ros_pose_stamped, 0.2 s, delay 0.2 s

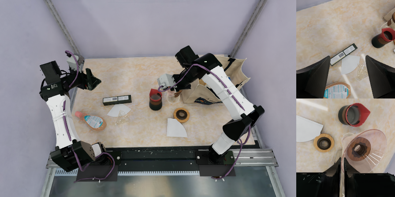R 275 -95 273, 10 48 -87, 93 27 25, 5. L 317 310 321, 77 -50 -41, -47 -86 17, 70. Camera -172 16 942, 51 4 -86, 0 -100 -4
right_pose: {position: {x: 0.2749, y: -0.0954, z: 0.2726}, orientation: {x: -0.559, y: -0.791, z: -0.229, w: 0.102}}
right_gripper: {position: 0.0046}
left_pose: {position: {x: 0.3165, y: 0.3102, z: 0.3205}, orientation: {x: 0.823, y: -0.163, z: 0.505, w: 0.203}}
left_gripper: {position: 0.0696}

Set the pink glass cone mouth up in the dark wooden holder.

right_pose: {position: {x: 0.3196, y: -0.1136, z: 0.2747}, orientation: {x: -0.554, y: -0.787, z: -0.271, w: 0.021}}
right_gripper: {position: 0.0000}
left_pose: {position: {x: 0.3165, y: 0.3102, z: 0.3206}, orientation: {x: 0.823, y: -0.163, z: 0.504, w: 0.203}}
